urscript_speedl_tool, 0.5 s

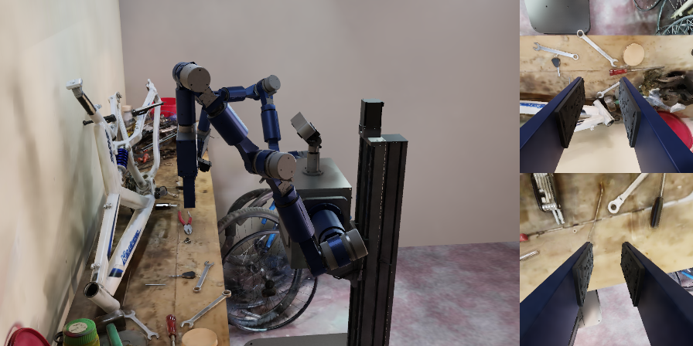R -256 750 2042, -24 97 6, 9 -4 100, 27. L -169 526 1257, 0 100 0, 10 0 -99, 33. Base. Head 0 42. Camera 855, 0 34 94, 100 0 0

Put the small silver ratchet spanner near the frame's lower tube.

speedl(in_tool([0.066, 0.034, 0.071, -0.37, 0.27, 0.71]), a=5) # right
rq_move(179) # right
speedl(in_tool([0.000, 0.000, 0.000, 0.00, 0.00, 0.00]), a=5) # left
rq_move(162) # left
set_base([0.000, 0.000, 0.000])
set_head([0.00, 0.00])
